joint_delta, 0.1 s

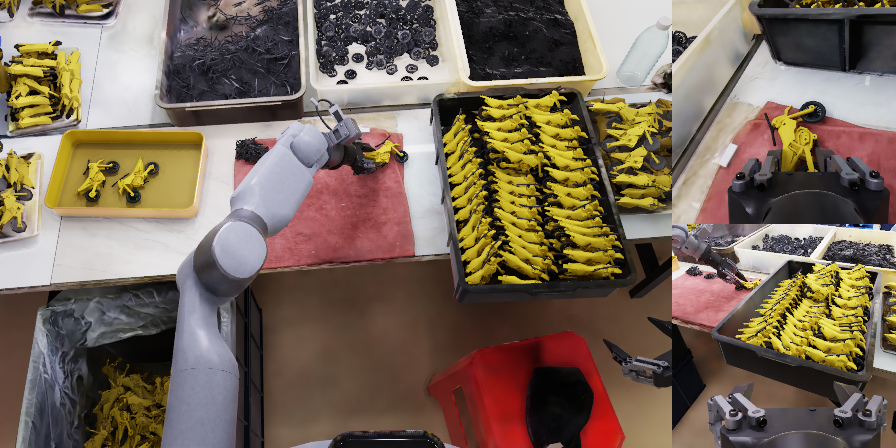R joints -132 50 108 122 50 -35 -55, 295 -447 207, 74 31 -59, 39 -92 0, 90. L joints 157 88 -80 -26 -85 9 34, 779 -60 23, 40 -55 -74, -90 -40 -19, 39. Camera 21 28 1145, 46 1 -89, -2 -100 -2

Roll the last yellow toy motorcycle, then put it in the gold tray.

L489492498483498503493461
